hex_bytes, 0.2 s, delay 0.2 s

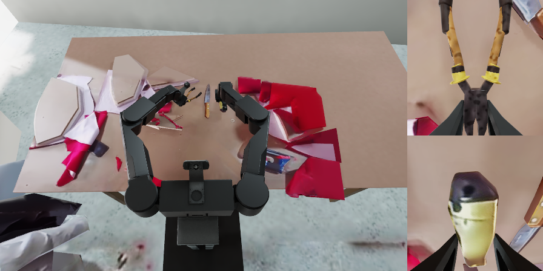R 99 1142 844, -2 98 18, -100 -2 -3, 42. L -148 1142 836, 24 93 27, 74 0 -67, 25. Camera 1201, -1 88 47, 100 2 0

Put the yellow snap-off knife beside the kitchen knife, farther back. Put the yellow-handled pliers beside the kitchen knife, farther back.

8127FC859800800800FFF7B27ED8D980E7F57D5FFF
